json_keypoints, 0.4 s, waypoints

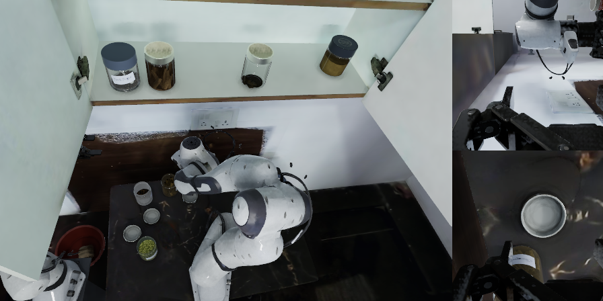R 348 -218 129, 0 0 -100, -100 1 0, 87. L 375 125 411, 0 -100 0, 0 0 -100, 88. Camera -251 -199 1277, 57 -15 -81, -8 -99 12
{"right": {"points": [347.6, -217.7, 249.1, 401.8, -218.3, 129.3, 294.3, -217.2, 128.9]}, "left": {"points": [375.8, 244.5, 410.2, 375.2, 124.4, 356.6, 375.6, 124.7, 464.4]}}

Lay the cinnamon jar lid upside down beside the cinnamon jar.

{"right": {"points": [347.1, -219.1, 253.0, 401.4, -218.8, 133.2, 293.7, -217.8, 132.8]}, "left": {"points": [376.6, 244.4, 410.7, 376.1, 124.3, 357.1, 376.5, 124.5, 464.9]}}
